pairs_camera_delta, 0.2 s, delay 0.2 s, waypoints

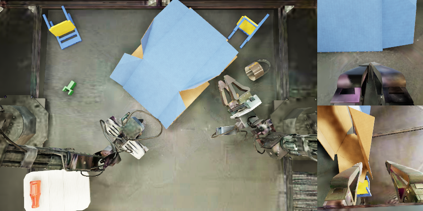R 194 -71 737, -59 -80 12, 6 -19 -98, 48. L -55 56 819, 51 -47 72, 73 68 -7, 0. Camera 848, -1 -10 -99

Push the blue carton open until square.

R: position x=+4 y=+0 z=+6 rotation rx=+5.0 ry=+4.5 rz=+1.7 grip=-1 | L: position x=+0 y=+0 z=-1 rotation rx=-0.2 ry=+0.0 rz=+0.7
